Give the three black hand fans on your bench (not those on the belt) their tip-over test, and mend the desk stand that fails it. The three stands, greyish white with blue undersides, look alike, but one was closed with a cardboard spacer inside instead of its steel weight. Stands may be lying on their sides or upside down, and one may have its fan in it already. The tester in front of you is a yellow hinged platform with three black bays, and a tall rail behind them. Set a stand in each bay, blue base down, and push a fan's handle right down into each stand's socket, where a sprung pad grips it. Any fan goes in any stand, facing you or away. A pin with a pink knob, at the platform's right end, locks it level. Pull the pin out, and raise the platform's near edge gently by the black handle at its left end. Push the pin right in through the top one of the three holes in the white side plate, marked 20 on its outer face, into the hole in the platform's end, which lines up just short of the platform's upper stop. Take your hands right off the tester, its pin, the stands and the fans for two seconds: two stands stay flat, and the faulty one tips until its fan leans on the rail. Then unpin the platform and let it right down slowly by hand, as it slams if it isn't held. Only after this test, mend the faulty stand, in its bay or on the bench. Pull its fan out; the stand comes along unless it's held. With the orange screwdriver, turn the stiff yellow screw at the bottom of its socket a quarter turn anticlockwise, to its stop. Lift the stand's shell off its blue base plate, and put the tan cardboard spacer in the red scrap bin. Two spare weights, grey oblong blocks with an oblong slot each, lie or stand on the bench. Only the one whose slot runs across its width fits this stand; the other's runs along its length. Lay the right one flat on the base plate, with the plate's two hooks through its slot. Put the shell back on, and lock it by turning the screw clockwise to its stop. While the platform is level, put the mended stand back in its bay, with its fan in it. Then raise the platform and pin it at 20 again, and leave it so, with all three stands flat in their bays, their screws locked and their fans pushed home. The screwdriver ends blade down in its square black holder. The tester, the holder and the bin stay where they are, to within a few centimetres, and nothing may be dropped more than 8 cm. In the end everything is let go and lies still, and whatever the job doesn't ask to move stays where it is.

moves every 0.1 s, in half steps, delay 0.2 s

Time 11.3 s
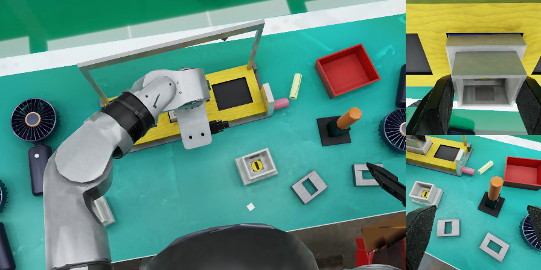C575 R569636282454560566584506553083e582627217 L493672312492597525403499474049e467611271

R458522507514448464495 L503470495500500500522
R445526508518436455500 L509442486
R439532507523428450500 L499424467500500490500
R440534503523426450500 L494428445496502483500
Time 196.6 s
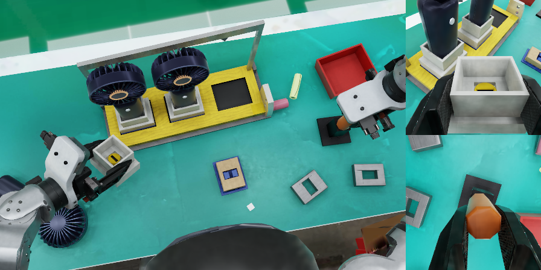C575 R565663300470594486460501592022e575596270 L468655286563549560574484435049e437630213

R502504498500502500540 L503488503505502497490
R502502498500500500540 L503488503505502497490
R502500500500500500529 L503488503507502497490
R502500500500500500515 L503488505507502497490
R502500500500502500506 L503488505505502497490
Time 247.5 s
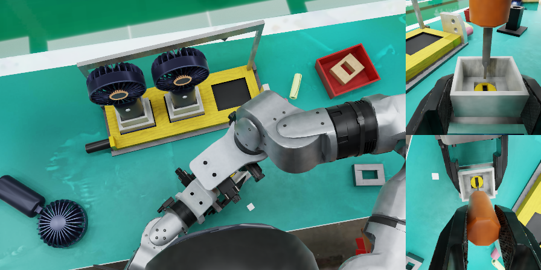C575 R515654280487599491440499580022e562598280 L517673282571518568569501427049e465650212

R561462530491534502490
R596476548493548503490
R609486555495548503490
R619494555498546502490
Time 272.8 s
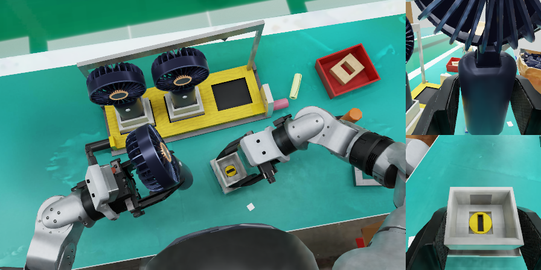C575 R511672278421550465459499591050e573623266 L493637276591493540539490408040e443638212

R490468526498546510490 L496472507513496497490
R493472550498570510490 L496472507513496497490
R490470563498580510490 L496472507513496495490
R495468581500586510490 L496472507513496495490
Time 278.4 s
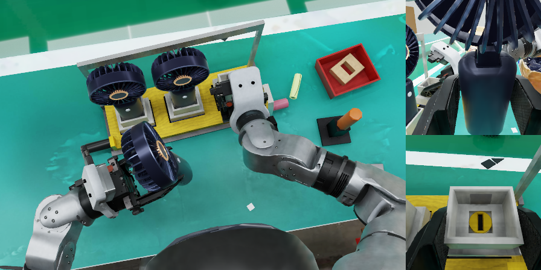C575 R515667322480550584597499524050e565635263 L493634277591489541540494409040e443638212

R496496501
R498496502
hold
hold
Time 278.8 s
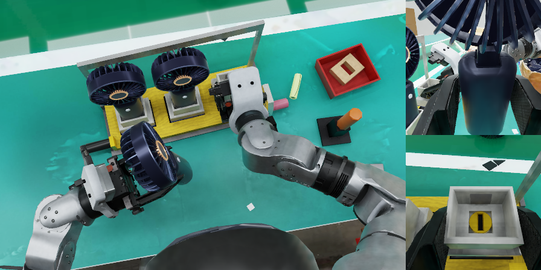C575 R514666322479549584597499524050e565636262 L493634277591489541540495409040e443638212

hold
R502504502
R504510501
R504520501
R502530498
R502524498
R504514499
R502506498
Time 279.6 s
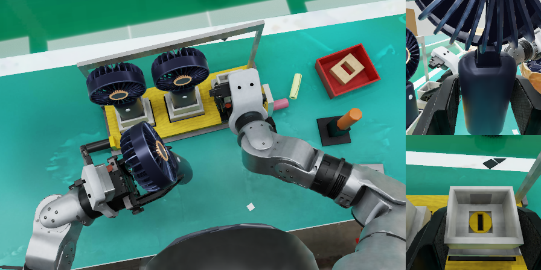C575 R514668322479549585597499524050e564636262 L493634277591488541540495409040e443638212

R502506498
R502512498
R502518498
R502518498
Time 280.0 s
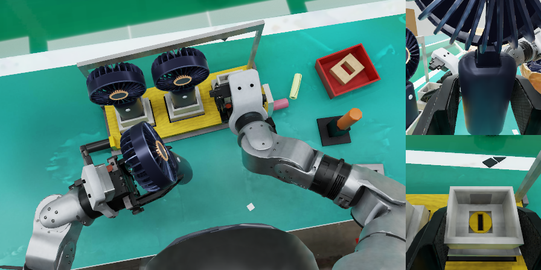C575 R514669322479548585597499524050e564637262 L493634277591488541540495409040e443638212

R503516497
R503512497
R503512495
R503512495
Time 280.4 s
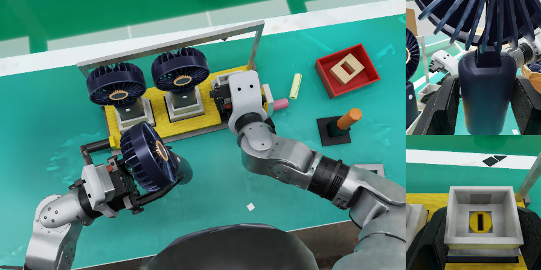C575 R514670322479548585597500524050e564637261 L493633277591488541540495409040e443638212

R503512495
R503512495
R503512495
R503510495
R503510495
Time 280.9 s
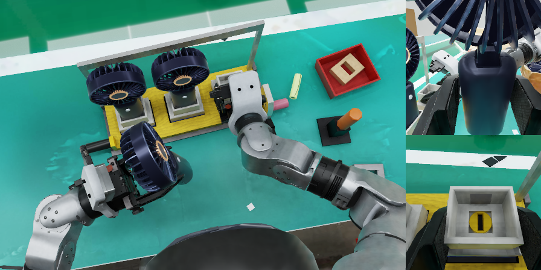C575 R514670322479547586597500524050e564637261 L493633277591488541540495409040e443638212

R503510495
R503510495
R503510495
R503510497
R503510497
R503510497
R503510497
R503508497
R503508497
R503508497
R503504497
R503498497
R500500498
R495500503
R496498499
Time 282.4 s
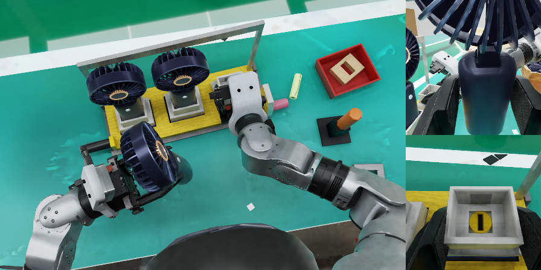C575 R514671322479548585597499525050e564637261 L493634277591489541540495409040e443638212

R497498493
R504498493
R507500495
R505500503
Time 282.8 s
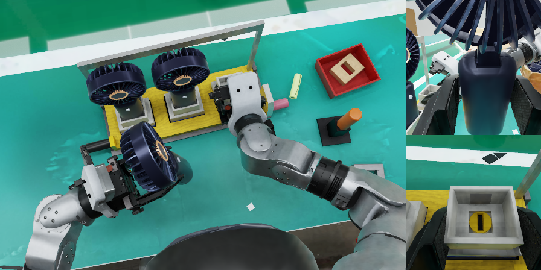C575 R514671322480549585597499524050e564637261 L493634277591489541540495409040e443638212

R504500511
R500502508
R497502503
R500504498
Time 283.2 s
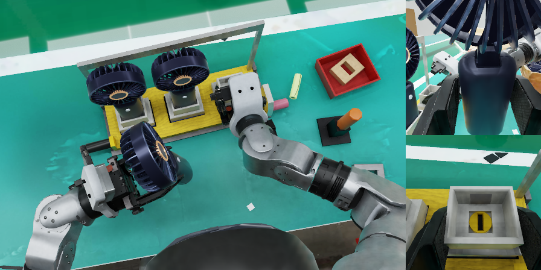C575 R514671322478548585597499525050e564637261 L493634277591489541540495409040e443638212

R502506498
R502504498
R502504498
R502504498
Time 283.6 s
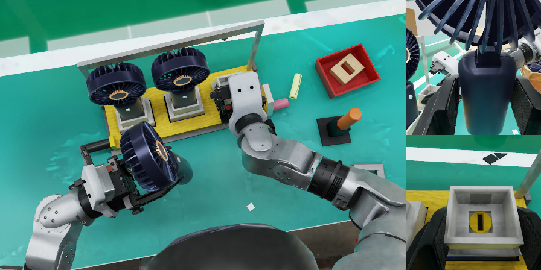C575 R514671322479548585597500524050e564637261 L493634277591489541540495409040e443638212

R502504498
R502504498
R502504498
R502504498
R502504498
R502504498
R502504498
R502504498
R502504498
R502504498
R502504498498502500525 L507516497503512507490
R502504498498502500525 L512530492501522513490
R505480479498500500521 L516544491502530519490
R503452460502500502505 L519550488500530520490
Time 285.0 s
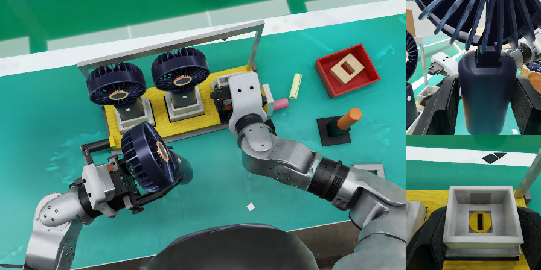C575 R514671322479549585597499524061e564637261 L493634277592489537537496407040e443639214

R500428443510476510500 L519550490500532520490
R499418440517454516500 L517550487500532520490
R488424426522432521500 L517550489500532520490
R462426412523418527500 L517550487500530520490
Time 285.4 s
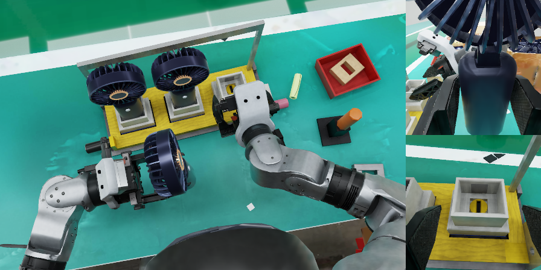C575 R517665315474547584595499531074e570634258 L496641275598499519519501402040e443639220

R452438399522412529500 L512536492499520514490
R454448394520410529500e534470458 L505520495499510506490
R457458388519410527500e520486465 L502508500
R466464392521412525500
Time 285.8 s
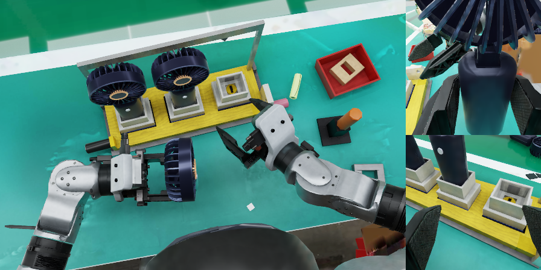C575 R513656299432533565571506571074e583625251 L499648273600509504504502400040e443640226

R470468403522416523500 Le493492505
R471478408518420520500 Le491490504
R468488430513436515500
R471496453512450513500 L502498502
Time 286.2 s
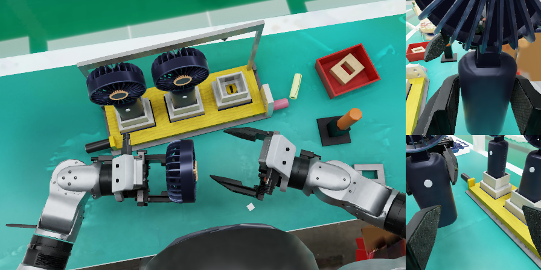C575 R506651281404516523524505597074e584624247 L499648273600509503503502400040e443640226

R483500476505474507500
R494502490502490502500 L499498504
R501498496 L499498504
hold
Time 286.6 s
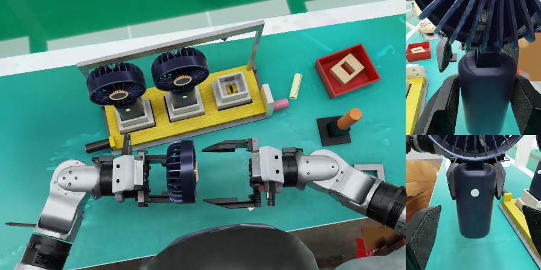C575 R501650274400508497497500600074e581628251 L499648273600509503502502400040e443639227

R502496500
hold
R502496500
R502496500
R502496500
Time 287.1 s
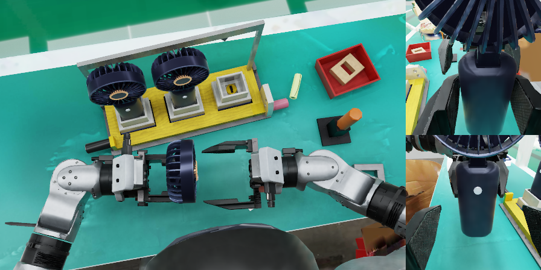C575 R501650273400508497497500600074e581628251 L499648273600509503502502400040e443639227

R500496500
hold
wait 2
R484508499498500502490
R468518497498502500490
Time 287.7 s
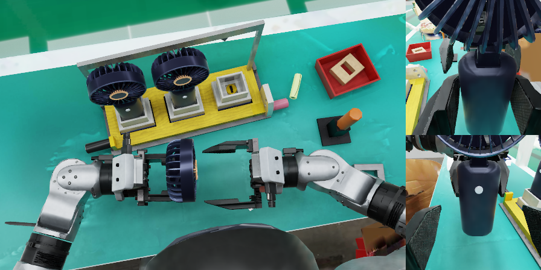C575 R502650273400509497497499600074e581628251 L499648273600509503503502400040e443639227

R456528496498502498494
R453532498
R464526498
R473522500
